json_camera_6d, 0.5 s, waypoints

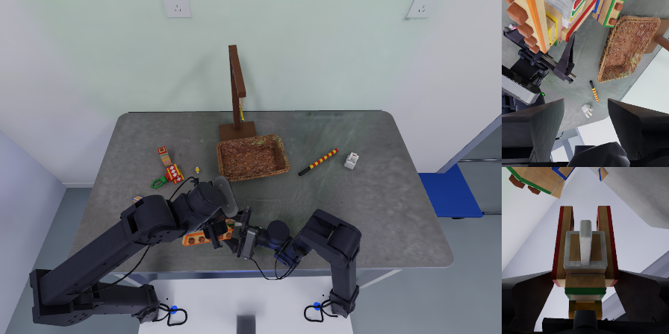R -97 191 840, -97 -24 4, -23 96 16, 63. L -80 109 686, 33 0 94, -33 -94 12, 46. Camera 955, 1 -56 -83
{"right": {"position": [-0.097, 0.191, 0.840], "rotation": [0.072, -0.144, 0.987, -0.231, 0.960, 0.157], "gripper": 0.063}, "left": {"position": [-0.080, 0.109, 0.686], "rotation": [-0.883, 0.350, 0.312, -0.329, -0.937, 0.119], "gripper": 0.046}}

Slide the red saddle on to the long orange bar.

{"right": {"position": [-0.097, 0.191, 0.840], "rotation": [0.072, -0.144, 0.987, -0.231, 0.960, 0.157], "gripper": 0.022}, "left": {"position": [-0.085, 0.067, 0.702], "rotation": [-0.797, 0.536, 0.278, -0.493, -0.843, 0.214], "gripper": 0.047}}
